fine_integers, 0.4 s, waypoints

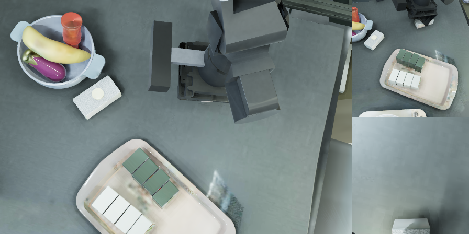R -139 -236 17, 21 3 -98, 23 -97 2, 33. L -38 136 231, -8 -73 -68, -99 11 0, 74. Camera -117 12 700, 7 -26 -96, -97 -26 0
-13881,-23570,1653,-30954,-3636,-3332,3272,-3850,13584,23106,16270,-18197,7098,7400

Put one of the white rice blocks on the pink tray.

-13845,-23541,4587,-30979,-3770,-3388,0,-3849,13591,23090,16273,-18201,7094,7400
